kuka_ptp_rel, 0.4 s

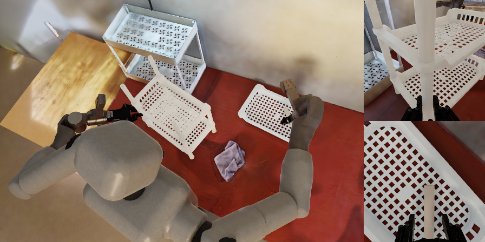R joints 57 24 -54 -52 -1 53 57, 585 -184 20, 20 22 -96, 75 -66 0, 47. L joints 62 37 -38 -107 -42 -16 -58, 265 350 131, 70 -67 -26, -69 -72 0, 17. Camera 0 -347 1240, 25 41 -88, 57 -80 -20

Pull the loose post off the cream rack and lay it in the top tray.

R: PTP_REL {A1 1.86, A2 1.44, A3 -0.72, A4 -2.69, A5 -0.07, A6 2.46, A7 2.65}
R: GRIP(65.9)
L: GRIP(9.5)
